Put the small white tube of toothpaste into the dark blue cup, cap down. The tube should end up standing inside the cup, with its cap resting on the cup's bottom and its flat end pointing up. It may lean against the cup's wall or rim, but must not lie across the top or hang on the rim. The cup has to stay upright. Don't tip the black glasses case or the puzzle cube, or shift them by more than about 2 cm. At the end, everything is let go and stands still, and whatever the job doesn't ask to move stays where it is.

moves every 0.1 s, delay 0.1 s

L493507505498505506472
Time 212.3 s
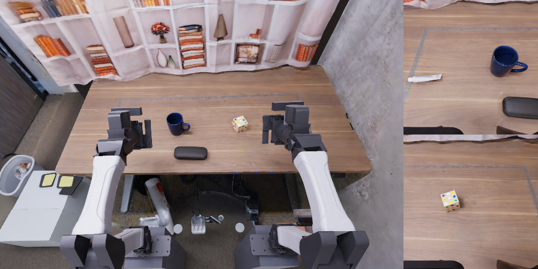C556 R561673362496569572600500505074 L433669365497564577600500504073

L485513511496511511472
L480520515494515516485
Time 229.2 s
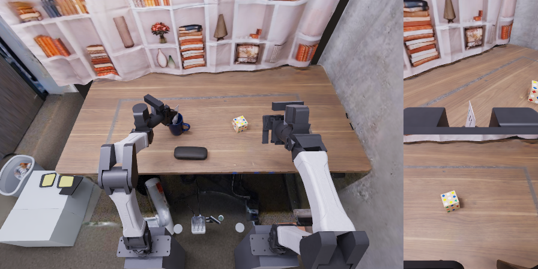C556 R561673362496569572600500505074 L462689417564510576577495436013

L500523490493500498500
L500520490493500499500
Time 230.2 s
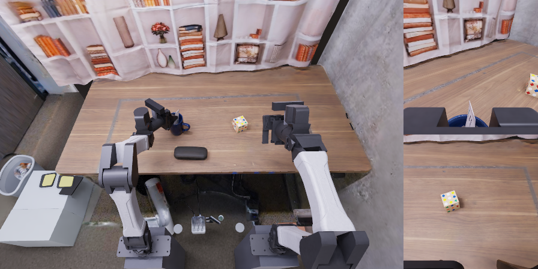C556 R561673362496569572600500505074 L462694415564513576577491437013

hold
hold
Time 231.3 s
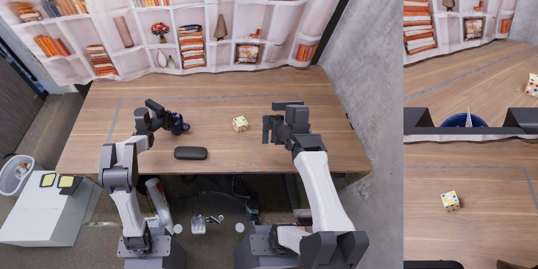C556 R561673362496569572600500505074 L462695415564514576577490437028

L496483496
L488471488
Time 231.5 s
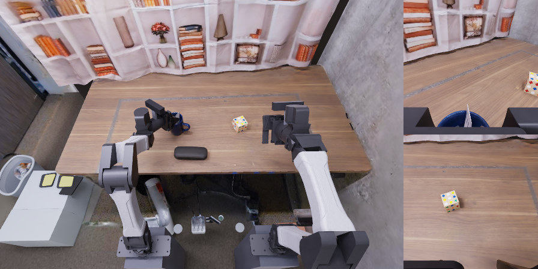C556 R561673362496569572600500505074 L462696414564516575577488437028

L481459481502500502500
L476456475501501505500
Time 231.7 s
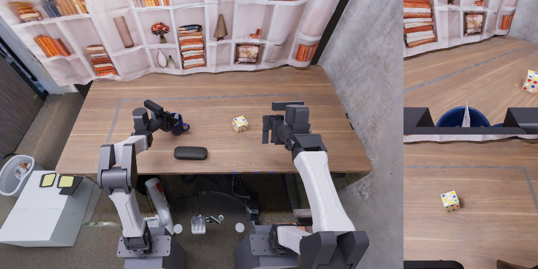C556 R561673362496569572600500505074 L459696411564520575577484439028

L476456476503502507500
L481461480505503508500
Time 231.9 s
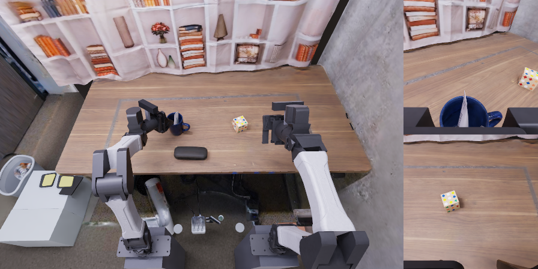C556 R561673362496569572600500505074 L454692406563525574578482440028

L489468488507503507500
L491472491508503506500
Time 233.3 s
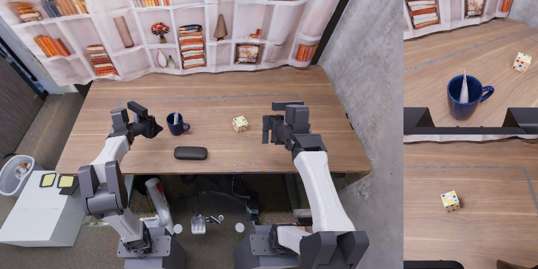C556 R561673362496569572600500505074 L446689396563534570577484439028

L499475503508501503500
L499475504508501503500
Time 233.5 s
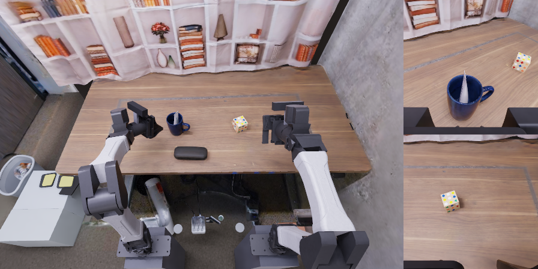C556 R561673362496569572600500505074 L446688396563534570577484439028

L499477504508501502500
L499483504506500502500
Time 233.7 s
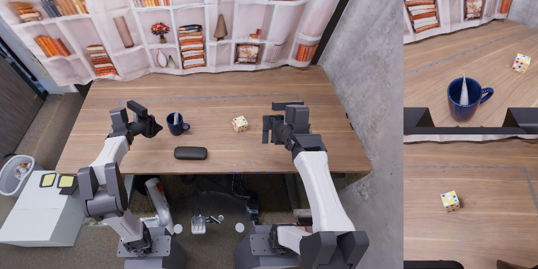C556 R561673362496569572600500505074 L446686396563533571577487438028

L500490503503500501500
L500495503
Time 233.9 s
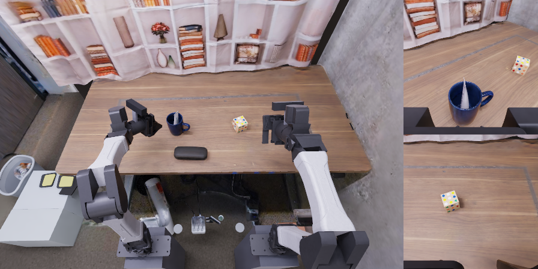C556 R561673362496569572600500505074 L446683396563531572577489437028

L500498502
hold
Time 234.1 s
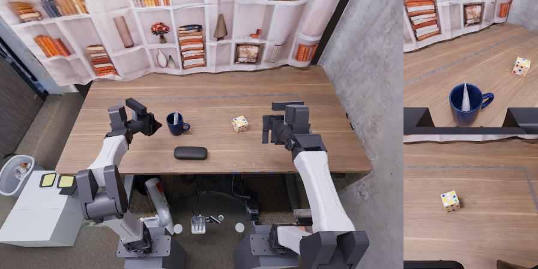C556 R561673362496569572600500505074 L446682396562531572577490437028

hold
hold
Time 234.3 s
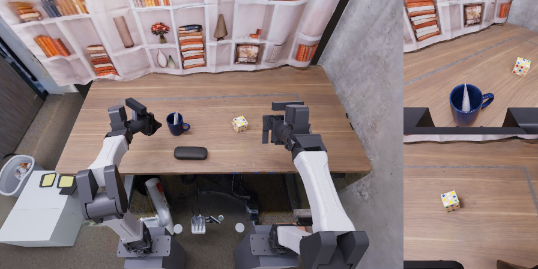C556 R561673362496569572600500505074 L446682396562531572577490437028

hold
hold
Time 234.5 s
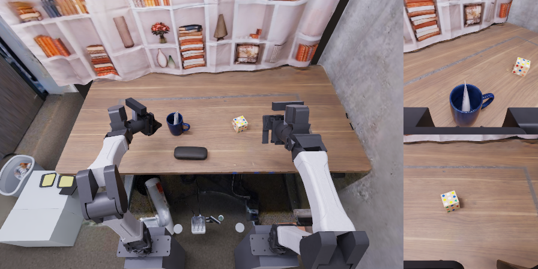C556 R561673362496569572600500505074 L446682396562531572577490437028

hold
hold
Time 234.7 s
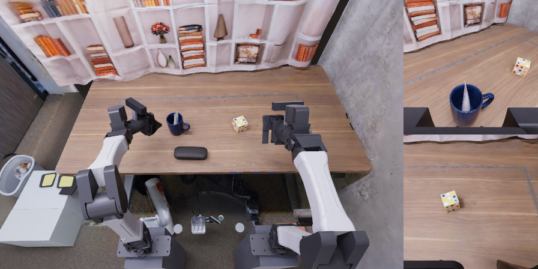C556 R561673362496569572600500505074 L446682396562531572577490437028

hold
hold
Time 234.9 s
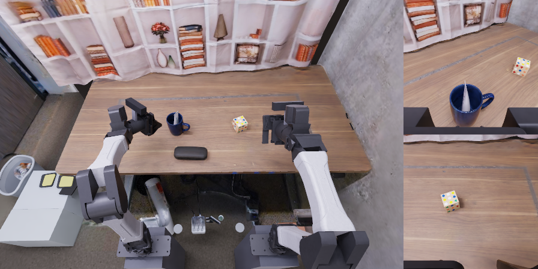C556 R561673362496569572600500505074 L446682396562531572577490437028

hold
hold
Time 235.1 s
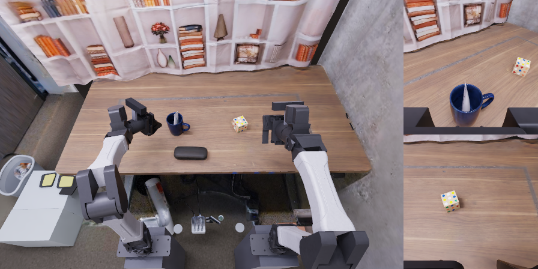C556 R561673362496569572600500505074 L446682396562531572577490437028

hold
hold
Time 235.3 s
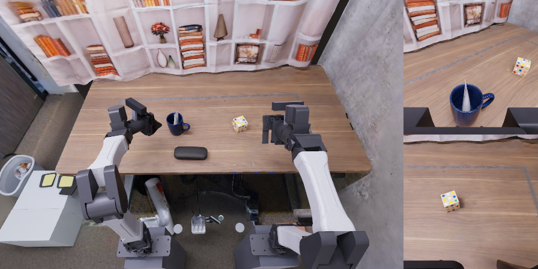C556 R561673362496569572600500505074 L446682396562531572577490437028

done
